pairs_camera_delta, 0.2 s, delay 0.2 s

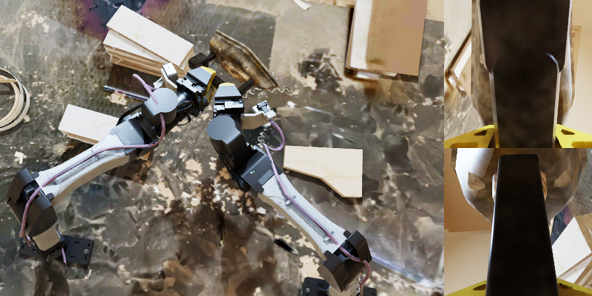R 10 -132 990, -7 -85 52, 0 52 85, 26. L -26 -167 1010, 65 -65 39, 0 -52 -86, 26. Camera 1235, 0 -26 -97

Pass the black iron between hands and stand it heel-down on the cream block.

R: position x=-1 y=-2 z=+2 rotation rx=+0.3 ry=+0.4 rz=-0.3 grip=-26 | L: position x=+1 y=-10 z=-29 rotation rx=+4.6 ry=+5.2 rz=-1.6 grip=-26
